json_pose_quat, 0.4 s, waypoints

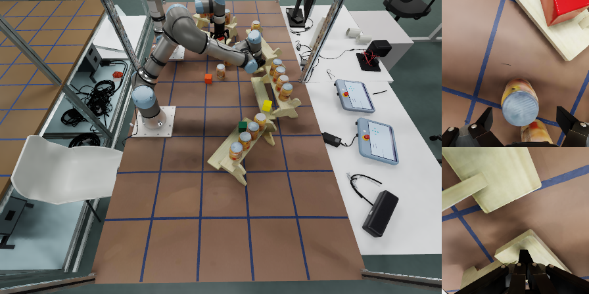R 689 76 60, 22 30 -93, -93 35 -10, 0. L 414 294 100, 0 0 -100, 94 34 0, 88. Camera 428 -1130 1005, -1 49 -87, 100 0 -1
{"right": {"position": [0.689, 0.076, 0.060], "rotation": [0.179, -0.568, 0.801, 0.063], "gripper": 0.000}, "left": {"position": [0.414, 0.294, 0.100], "rotation": [0.001, -0.576, -0.817, 0.000], "gripper": 0.088}}

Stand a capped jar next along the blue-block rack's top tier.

{"right": {"position": [0.688, 0.076, 0.057], "rotation": [0.177, -0.568, 0.801, 0.064]}, "left": {"position": [0.409, 0.292, 0.055], "rotation": [0.001, -0.576, -0.817, -0.001]}}
